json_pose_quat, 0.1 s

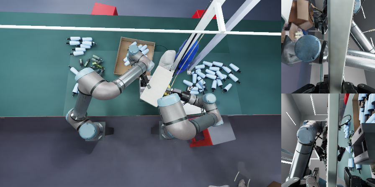R 295 -267 268, 36 93 0, 0 0 -100, 50. L 316 -126 267, -90 -44 0, 0 0 100, 22. Camera -5 1 1297, 26 -6 -96, -2 -100 6
{"right": {"position": [0.295, -0.267, 0.268], "rotation": [0.695, -0.695, 0.132, -0.129], "gripper": 0.050}, "left": {"position": [0.316, -0.126, 0.267], "rotation": [0.600, 0.600, -0.373, -0.375], "gripper": 0.022}}

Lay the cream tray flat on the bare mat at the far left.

{"right": {"position": [0.293, -0.274, 0.268], "rotation": [0.694, -0.696, 0.131, -0.129]}, "left": {"gripper": 0.000}}
